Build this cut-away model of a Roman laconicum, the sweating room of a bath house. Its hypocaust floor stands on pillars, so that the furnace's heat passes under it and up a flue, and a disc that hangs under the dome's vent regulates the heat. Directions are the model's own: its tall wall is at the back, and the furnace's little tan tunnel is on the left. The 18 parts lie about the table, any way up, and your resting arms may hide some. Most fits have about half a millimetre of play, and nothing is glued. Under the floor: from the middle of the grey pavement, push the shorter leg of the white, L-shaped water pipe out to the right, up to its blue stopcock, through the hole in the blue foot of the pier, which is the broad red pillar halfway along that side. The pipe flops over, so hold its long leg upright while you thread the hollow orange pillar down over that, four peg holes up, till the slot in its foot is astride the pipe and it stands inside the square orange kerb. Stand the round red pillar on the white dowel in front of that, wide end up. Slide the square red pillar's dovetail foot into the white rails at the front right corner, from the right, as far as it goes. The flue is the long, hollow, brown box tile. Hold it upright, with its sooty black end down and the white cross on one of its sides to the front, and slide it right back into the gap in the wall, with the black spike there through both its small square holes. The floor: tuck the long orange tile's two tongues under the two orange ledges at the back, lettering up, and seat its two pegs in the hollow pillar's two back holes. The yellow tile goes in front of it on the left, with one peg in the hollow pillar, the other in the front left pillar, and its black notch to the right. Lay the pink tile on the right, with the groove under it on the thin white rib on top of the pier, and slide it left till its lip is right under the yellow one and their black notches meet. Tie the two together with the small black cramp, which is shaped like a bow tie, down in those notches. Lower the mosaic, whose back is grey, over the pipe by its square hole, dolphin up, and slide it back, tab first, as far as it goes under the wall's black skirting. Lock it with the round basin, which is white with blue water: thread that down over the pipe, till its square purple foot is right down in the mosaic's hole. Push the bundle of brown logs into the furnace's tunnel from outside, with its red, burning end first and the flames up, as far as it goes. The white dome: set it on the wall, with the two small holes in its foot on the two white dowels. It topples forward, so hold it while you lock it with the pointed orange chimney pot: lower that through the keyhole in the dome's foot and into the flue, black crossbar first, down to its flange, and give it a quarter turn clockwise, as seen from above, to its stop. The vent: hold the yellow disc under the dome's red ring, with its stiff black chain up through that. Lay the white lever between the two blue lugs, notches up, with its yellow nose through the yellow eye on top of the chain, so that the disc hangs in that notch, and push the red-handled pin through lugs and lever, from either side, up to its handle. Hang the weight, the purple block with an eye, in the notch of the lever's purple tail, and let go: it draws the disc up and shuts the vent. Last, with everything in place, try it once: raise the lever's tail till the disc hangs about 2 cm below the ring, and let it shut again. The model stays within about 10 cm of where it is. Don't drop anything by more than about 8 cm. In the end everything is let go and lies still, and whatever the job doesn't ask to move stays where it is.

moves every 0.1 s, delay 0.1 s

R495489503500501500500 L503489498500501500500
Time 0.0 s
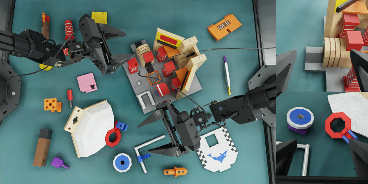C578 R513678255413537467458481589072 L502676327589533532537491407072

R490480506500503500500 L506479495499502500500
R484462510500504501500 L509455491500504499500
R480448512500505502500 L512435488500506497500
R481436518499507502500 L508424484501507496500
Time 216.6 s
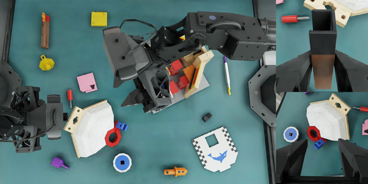C578 R497631277442574466464515592042 L451667270525596515496517402023

R496507496 L528486511521534493490
R496507496 L527487509521534494490
R496507496 L527486507522533495490
R496507496 L528486505523533496490
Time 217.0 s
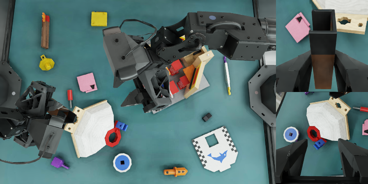C578 R497632277442574465464515592042 L458664275538589526457542420023

R497505497 L527486504524532497490
R498502498 L527485502524532497490
L526485500524531498490
L527485499525531498490
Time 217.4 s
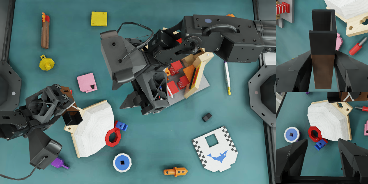C578 R497633276442574465464516592042 L466660277551579533431561460023

L526486497526531499490
L525486495526530499490
L523487493527529500490
L522488492527529500490
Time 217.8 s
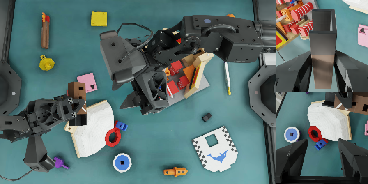C578 R497633276443574465464516592042 L473656277563569535424564511023

L521488491528529500490
L520489490529528501490
L518491489530527501490
L517492488530527501490
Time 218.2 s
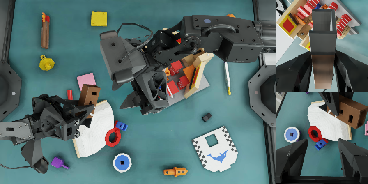C578 R497633276443574465464516592042 L479653274574558533435550558023

L516491487530526501490
L515491487529524501490
L512492488524519500490
L510492490519515499490
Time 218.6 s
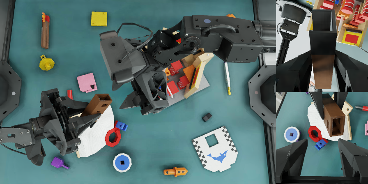C578 R497633276443574465464516592042 L484650270583549528457523587023

L507495494512509499490
L504497496505504500490
L503499497
L502500498
